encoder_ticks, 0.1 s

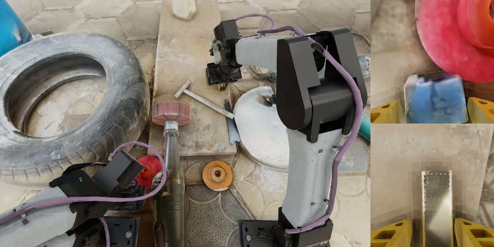R joints 15 127 89 -27 1 3, 492 -99 57, 41 9 -91, 22 -98 0, 40. L joints -38 50 9 -40 -6 -34, 97 176 19, 18 -1 -98, -5 -100 0, 61. Camera 2 -1 625, 48 2 -88, 2 -100 -1
2221,3495,3061,1741,2063,2077,40,1621,2622,2151,1593,1983,1661,61

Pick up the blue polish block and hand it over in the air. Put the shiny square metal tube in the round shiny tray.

2219,3495,3059,1744,2062,2074,29,1620,2628,2153,1598,1982,1659,52
